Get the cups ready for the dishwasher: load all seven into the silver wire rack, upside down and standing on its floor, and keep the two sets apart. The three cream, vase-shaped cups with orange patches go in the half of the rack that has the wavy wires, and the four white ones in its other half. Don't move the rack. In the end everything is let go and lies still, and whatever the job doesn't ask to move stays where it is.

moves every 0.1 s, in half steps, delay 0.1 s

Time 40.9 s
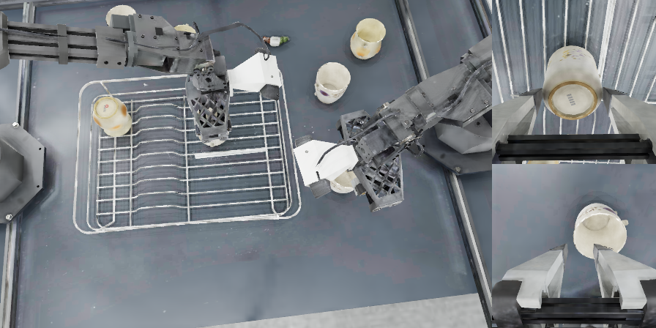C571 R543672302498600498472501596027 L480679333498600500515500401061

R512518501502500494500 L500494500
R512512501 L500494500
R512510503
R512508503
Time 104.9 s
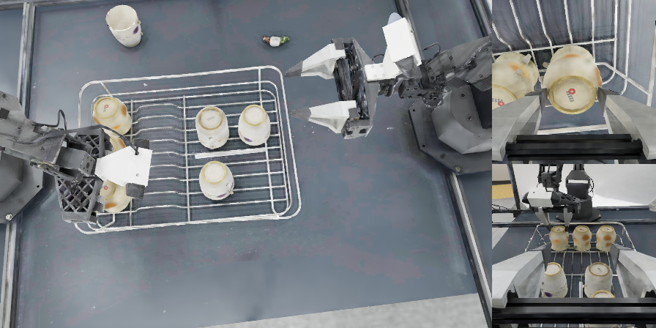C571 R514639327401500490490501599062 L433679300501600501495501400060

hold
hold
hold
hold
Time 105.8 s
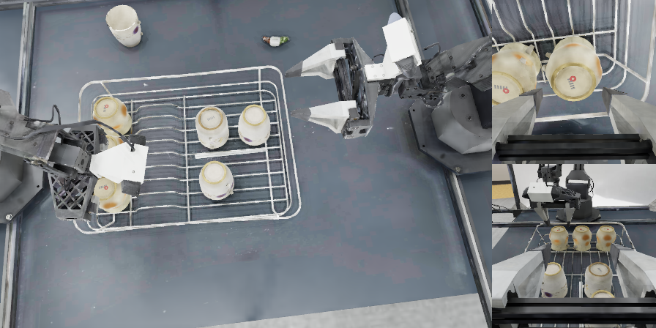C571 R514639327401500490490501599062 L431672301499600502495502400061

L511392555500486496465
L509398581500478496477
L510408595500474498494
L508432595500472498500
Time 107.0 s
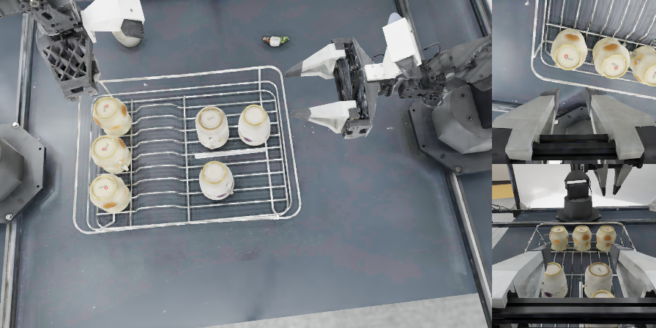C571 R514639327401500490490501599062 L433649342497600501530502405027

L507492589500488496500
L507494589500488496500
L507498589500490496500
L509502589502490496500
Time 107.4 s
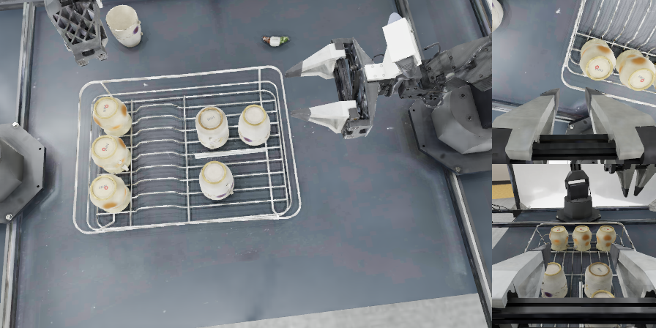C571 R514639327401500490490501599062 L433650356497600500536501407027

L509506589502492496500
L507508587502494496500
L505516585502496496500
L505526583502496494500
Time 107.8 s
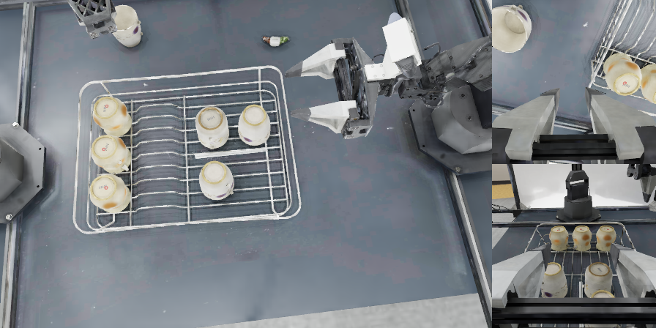C571 R514639327401500490490501599062 L434654370497600499539500408027

L507530579502496494500
L506538569502498494500
L505542555
L504538543504502496500
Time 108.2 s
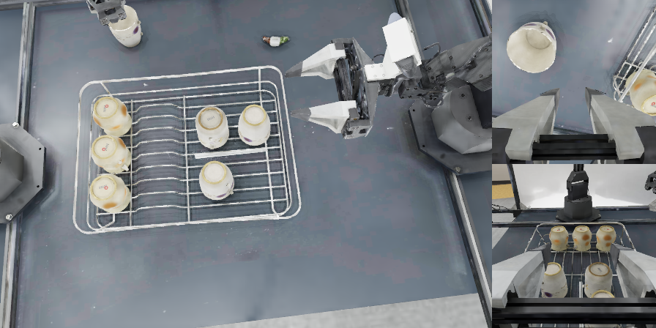C571 R514639327401500490490501599062 L434664381497600498540499408027

L505528537
L504522524
L502518518
L501514514
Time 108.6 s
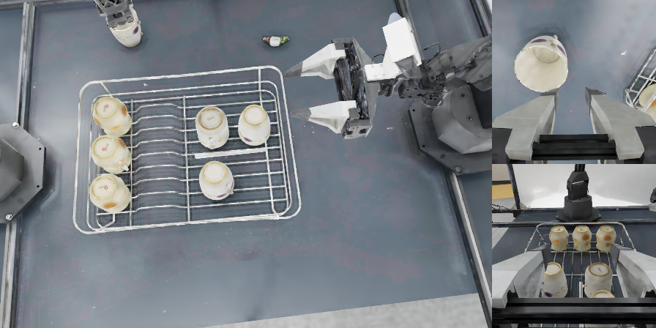C571 R514639327401500490490501599062 L435670385498600499539500408027

L497512510
L495510508
L495508508
L497508508
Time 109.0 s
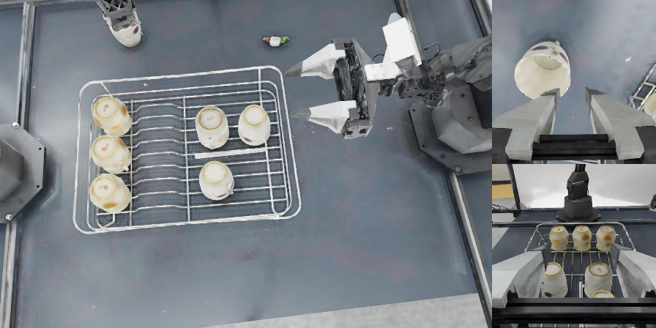C571 R514639327401500490490501599062 L435673385498600499539500408027

L495508508500500498500
L498502506
L496496506
L498492506
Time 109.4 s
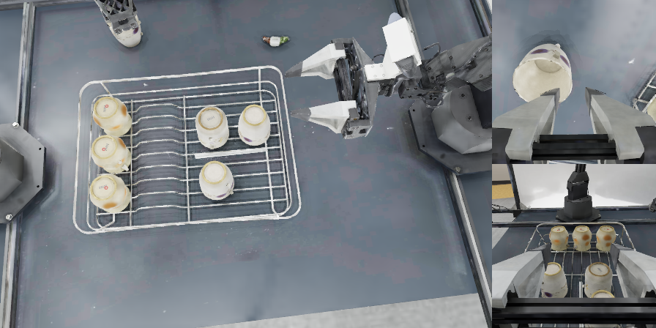C571 R514639327401500490490501599062 L435675385498600499538500408027

L498492506
L498492506
L500492504
L500492502
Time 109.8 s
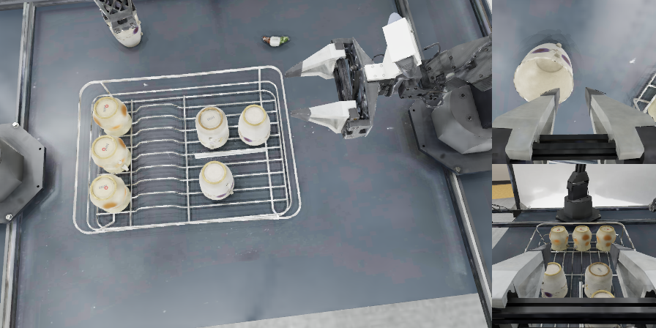C571 R514639327401500490490501599062 L434675386498600498539499408027

L500492502
L502492502
L502494500
L500494502
L500496500
L500498500
hold
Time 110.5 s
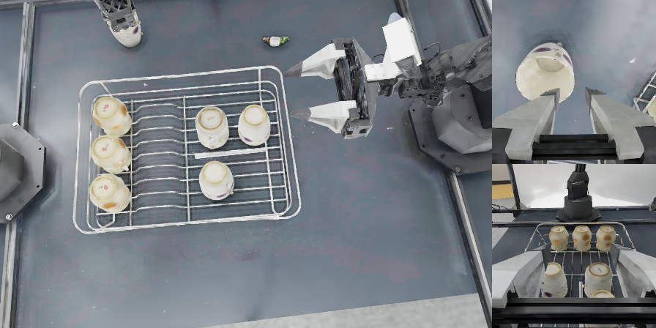C571 R514639327401500490490501599062 L434675386499600499539500408027

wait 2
L502514502
L506528504502502500500
L504542502
L502552498
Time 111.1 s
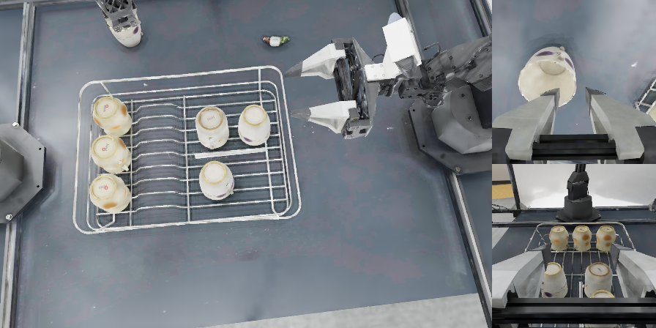C571 R514639327401500490490501599062 L435676387501600501539501408027

L498550496
L498546496
L499536494
L499530494
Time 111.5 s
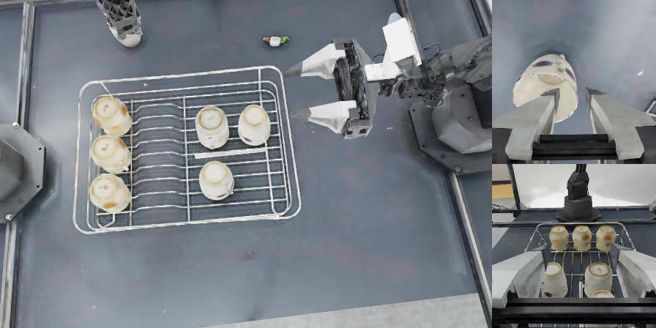C571 R514639327401500490490501599062 L435682387501600501539501408027

L499524494
L499518494
L499516494
L499514494
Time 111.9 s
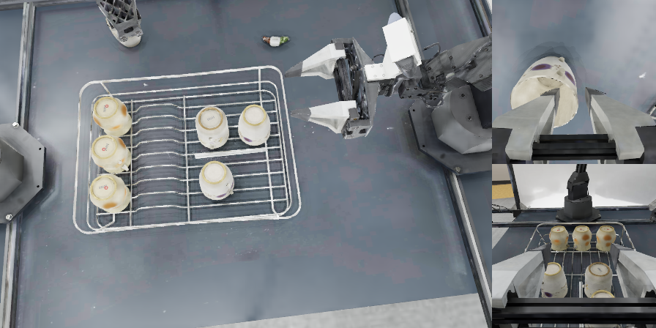C571 R514639327401500490490501599062 L435683387501600501538501408027

L499514494
L499514494
L499512494498502504474
L498508496498502502474
L500504496498500500486
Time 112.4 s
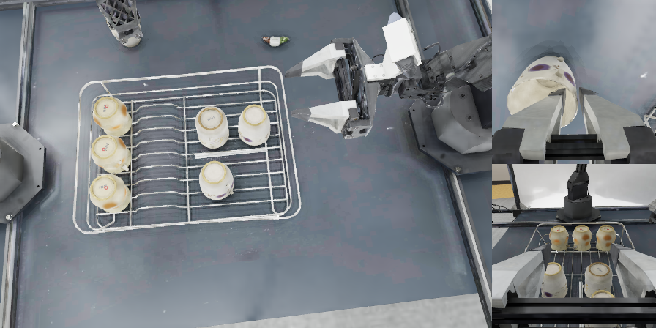C571 R514639327401500490490501599062 L435684387499600500538501407005

L500504498
L500504498
L500504498
L500482496
L500460496
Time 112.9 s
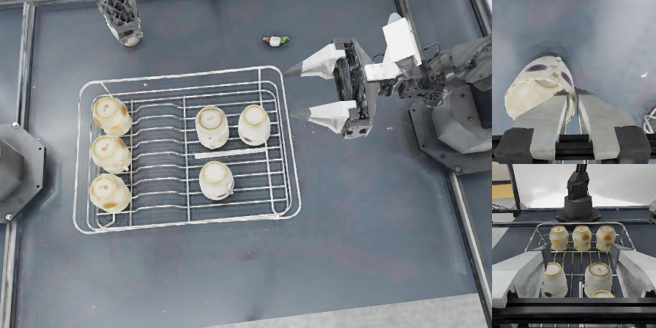C571 R514639327401500490490501599062 L435684387499600500538501407005

L504432494500500498496
L510408499506502495496
L514412501511502491496
L516410495515500485496
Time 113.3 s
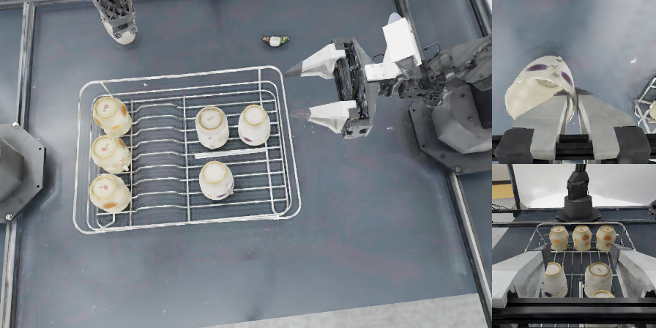C571 R514639327401500490490501599062 L434675385498600499537500407005

L519406490522498480496
L519400484524498476496
L513432487517500483496
L516438479518500479496
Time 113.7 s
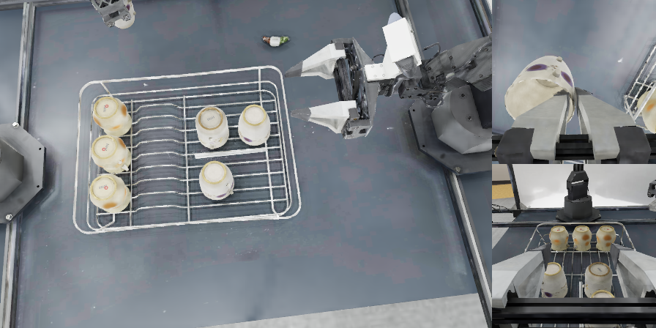C571 R514639327401500490490501599062 L437661383508599510538506408005

L521436470520500476496
L523432468520500474496
L526438458522504472496
L530442450523506468496
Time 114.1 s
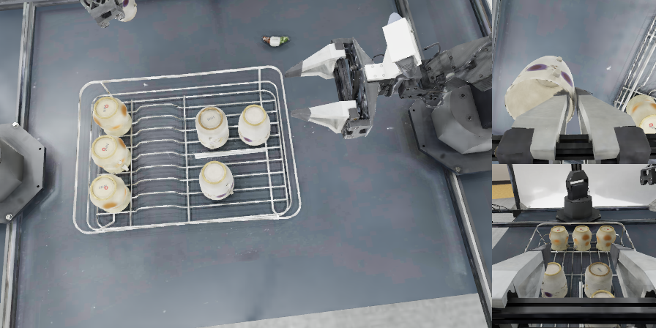C571 R514639327401500490490501599062 L440653377521596520538511408005

L525454460518506473496
L528460454519506469496
L531466446519506465496
L526472458514506473496
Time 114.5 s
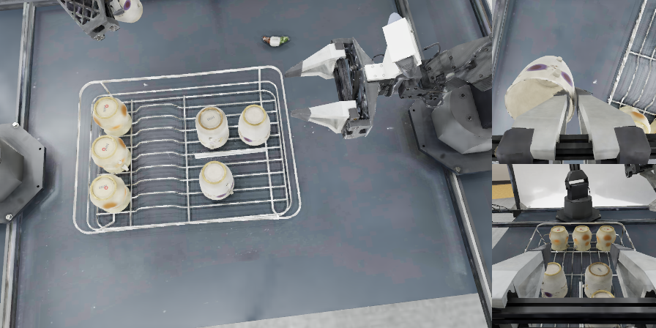C571 R514639327401500490490501599062 L444646368538588529537515408005

L530478452514510471496
L533482447515510465496
L540482435516512457496
L542486429516514455496
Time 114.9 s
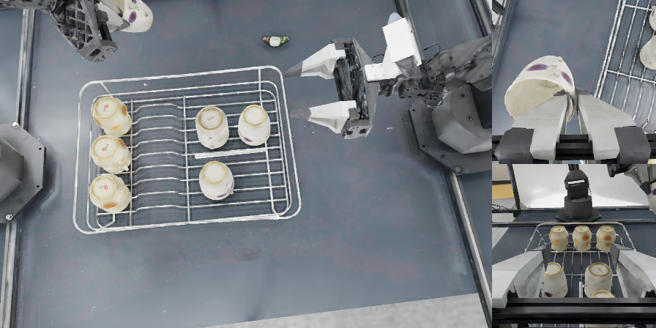C571 R514639327401500490490501599062 L449644358556576533533516407005

L542492429512514455496
L542494429512516455496
L542494431508516454496
L544494431508518454496
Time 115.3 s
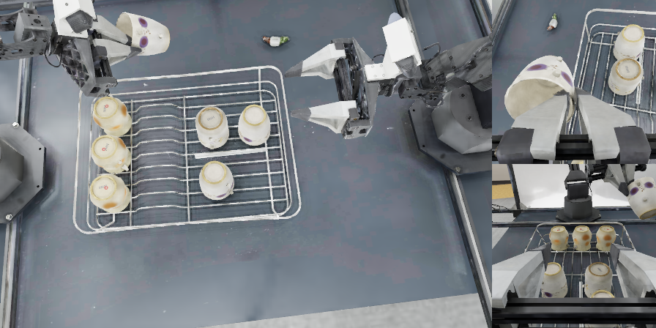C571 R514639327401500490490501599062 L456644345576557531528514405005

L546496432504518454496
L548494430504518454496
R490502501 L554496430502518458496
R478506502 L556498432501518460496
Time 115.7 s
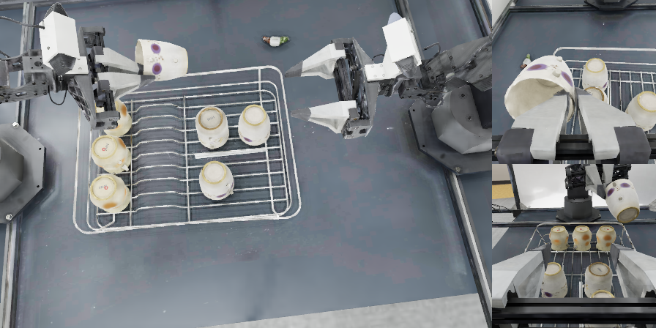C571 R514640327401501490490500599062 L464643332591534522520509403005

R478500502 L542498453501512470496
R467496505 L544498459498510474496
R461496505 L547500466498508476496
R461496505 L549500466498510476496
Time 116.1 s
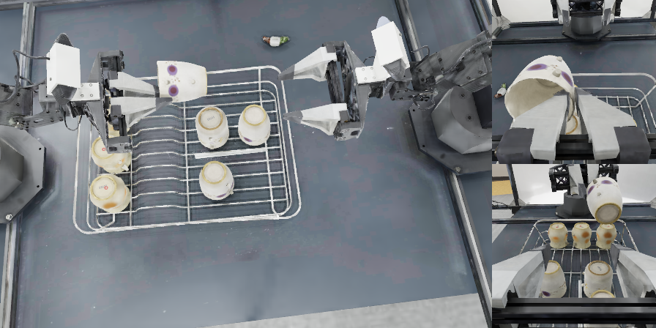C571 R510643327401503490490500599062 L471644324597518515515506401005

R470494503 L541494471500508480496
R474490504 L540490483500504482496
R474490504 L539488491499502484496
R476490504 L537488493499502486496
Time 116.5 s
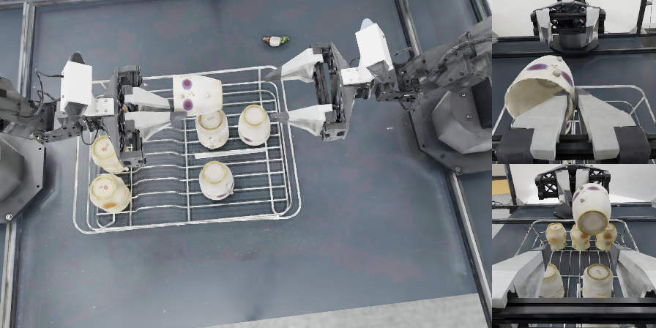C571 R506644327401503490490500599062 L477645320599510512511504401005

R478490504 L533486495499500488496
R482490504 L528486496499500490496
R482490504 L526486496499500490496
R482488502 L526486496499502490496
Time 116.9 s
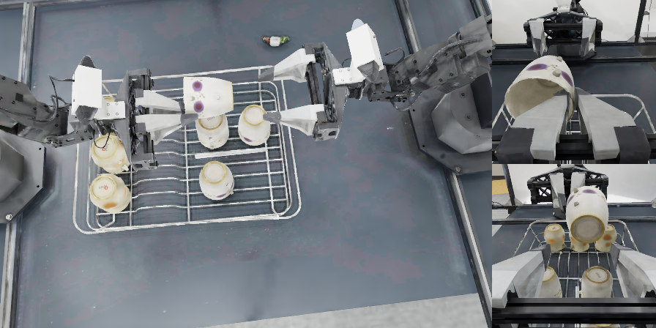C571 R503644328401503490490500599062 L481645319599506512511503401005

R482488502 L526486496499502488496
R486488503 L522486498501502490496
R490488503 L516488497501500492496
R492484503 L510488499
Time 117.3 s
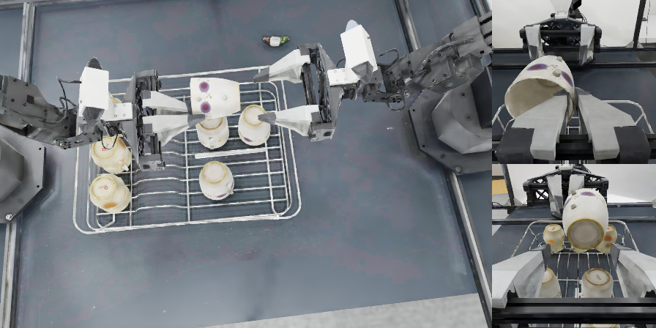C571 R502645328401503490490500599062 L483645319599503511511502401005

R494484503 L510488499
R494486503 L510486499
R494486503 L510486499
R496488504 L506492500
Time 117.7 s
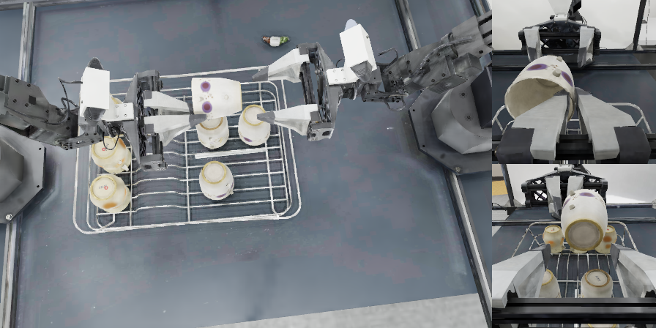C571 R501644328401502490490500599062 L484644319599502511511501401005

R498490502 L502496500
R498494502
R500496500
hold
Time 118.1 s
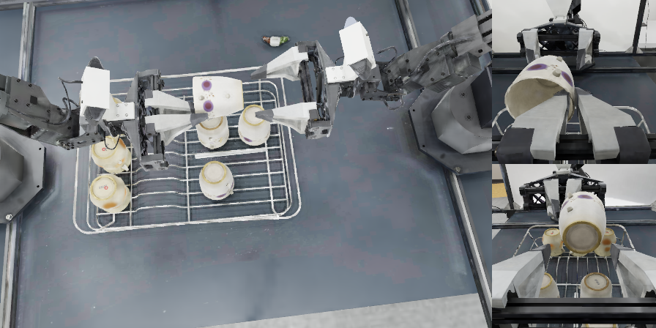C571 R501643328400501490490500600062 L484644319599501511511501401005

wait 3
R490498499
R480496500500502500500
R472498502500504500500
R468504501500506498500
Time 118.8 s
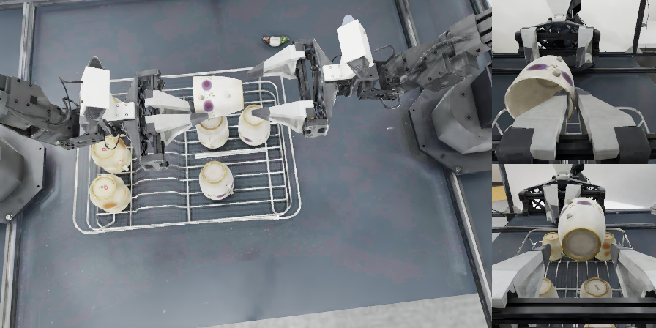C571 R498641329400500491491501600062 L484644319599501511511501401005

R470508498
R475506492
R483508491
R487506491
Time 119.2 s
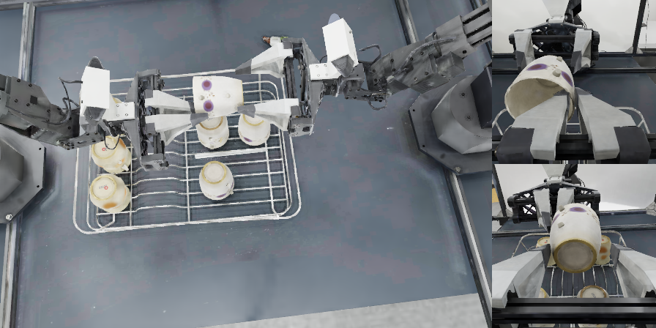C571 R494641329400500494494502600062 L484644319599501511511501401005

R493506491
R497508494
R499506494
R500506494
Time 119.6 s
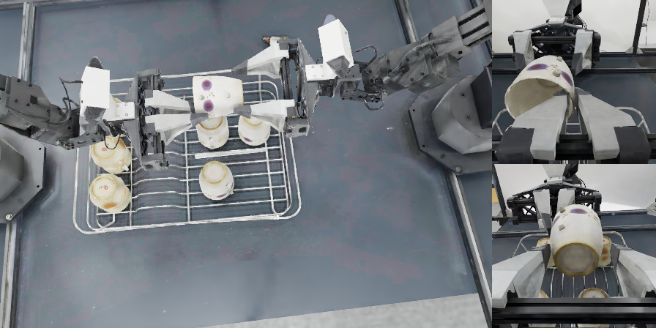C571 R493641329400500494494502600062 L484644319599501511511501401005

R500506494502498498460
R500506494502498498460
R500506498502500498460
R500506500500500498460
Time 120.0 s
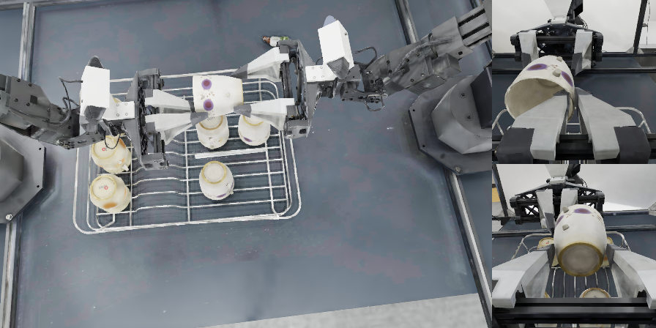C571 R493641329400500493493501600053 L484644319599501512512501401005

R500506500502500498460
R500506500 L500498498500502500514
R500506500 L500498498500502500514
R500506500 L500498498500500500510
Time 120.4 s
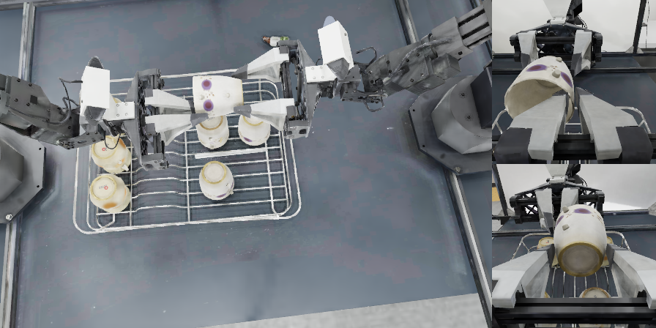C571 R493642328400501493493501600053 L484644319599501511511502401016

hold
hold
hold
hold
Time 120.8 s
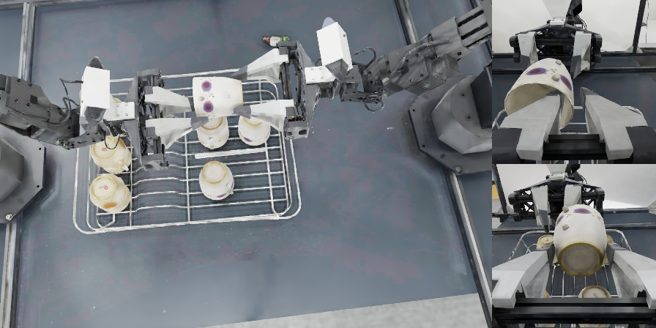C571 R493642328400501493493501600053 L484644319599501511511502401017

R516498499500500498490 L484500499
R532498499499500494490 L468498495
R543498490499496484490 L444496497
R544500484500494474490 L428496498500502502500
R536500473501492466490 L418492501500502502540
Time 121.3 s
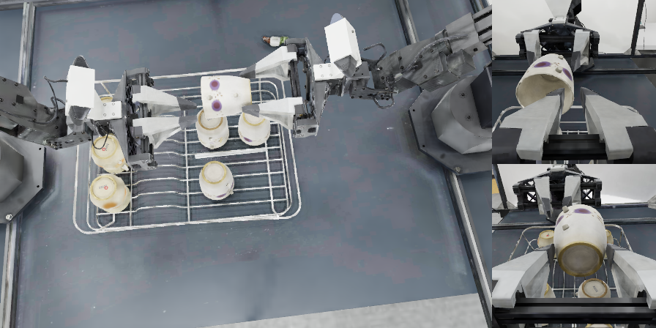C571 R498641328401508492492501600053 L477641318599499510510502401017

R529502466501490464490 L415490505500502504540
R521498470500492472490 L433494508500500504532
R509488467501492470490 L439492513500498506513
R503486462503490464490 L437490513500496506500
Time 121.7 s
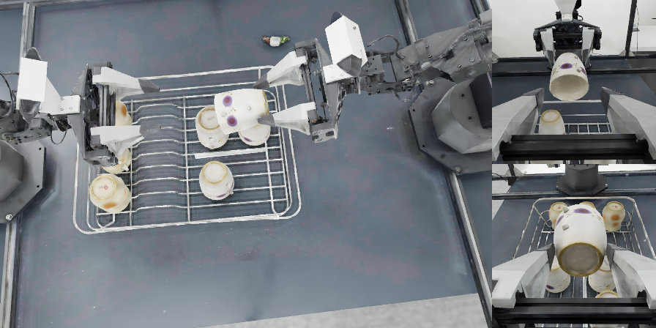C571 R502643323405529488488502599053 L465636318600499509509502400061

R500490458505488460490 L455500512500496506500
R498494458505490458490 L479512508498496506500
R497502464505492458490 L494522505498498506500
R497514468505494458490 L498522504498498506500
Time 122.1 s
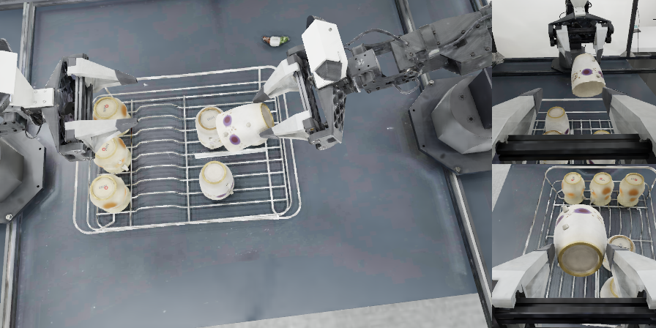C571 R502643316417553483482503598053 L460633319599499510510502401061

R496524474508494456490 L498520504500498506500
R498526478508496456490 L498520504500500506500
R498526480508498456490 L498516504
R500528482508498456490 L500512504
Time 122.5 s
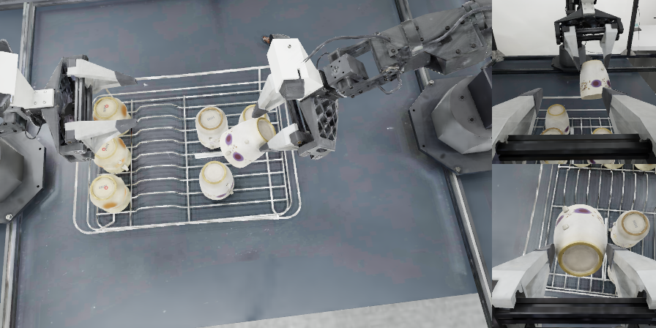C571 R502649313435574484480503598053 L459635319599500510510502401061

R499530486508500456490 L500506502
R499530488507500458490
R501530488509500459490
R501530488510502457490
